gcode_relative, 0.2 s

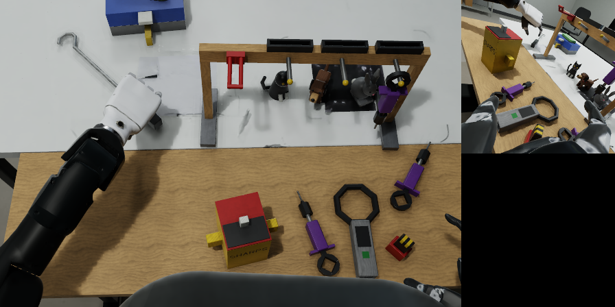R 320 -255 154, 54 79 -28, 82 -43 37, 97, tips 5 80 162, 3 191 169, 0 109 113, -18 110 112, -34 114 112. L 584 224 66, 38 8 -92, 80 -53 28, 50, tips 15 82 168, 17 154 175, 13 100 115, 31 105 113, 47 106 109. Camera 103 25 872, 45 3 -89, 7 -100 0

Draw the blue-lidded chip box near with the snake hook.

T2 G91 G1 X13.0 Y8.2 Z-8.1 A7.9 B-0.5 C-0.9 S45.1
T2 M100 (index) 0.0 -0.9 0.0
